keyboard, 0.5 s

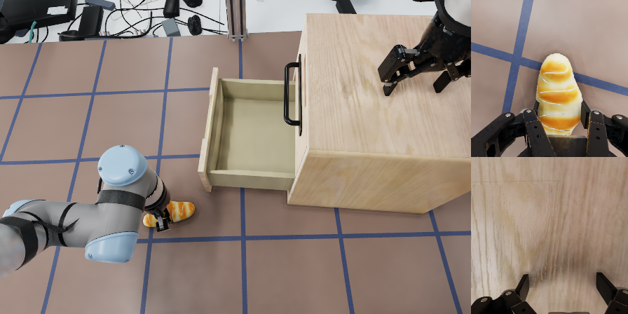R 299 463 343, 0 100 0, 100 0 3, 88. L -218 779 206, 0 100 -1, -27 1 96, 53. Camera 793, -4 91 42, 100 5 0

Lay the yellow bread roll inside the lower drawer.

R> x1 L> r69 x40
